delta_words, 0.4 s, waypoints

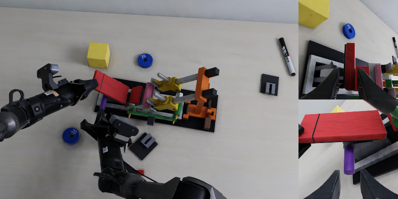R -129 888 343, -20 35 91, 70 70 -12, 24. L -167 827 412, 64 49 59, 67 -74 -10, 23. Camera 951, 0 91 41, 100 0 0

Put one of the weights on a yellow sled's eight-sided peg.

R right 3 up 4 near 3 tipleft 1 open 1 L left 3 up 5 near 4 tipaway 1
